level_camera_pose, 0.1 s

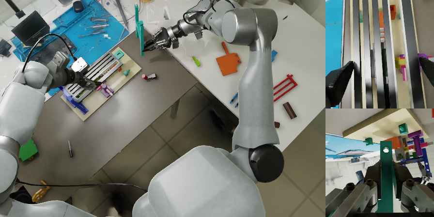R -79 977 527, -87 39 -29, 23 -18 -96, 16. L -280 970 400, 35 87 35, 71 0 -71, 84. Camera 1074, 0 96 26, 100 0 0
R480744382413539471523482404016 L430743350535587535571500429084

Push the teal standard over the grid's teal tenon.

R475748379422544454547492412000 L430743350535587535571500429043
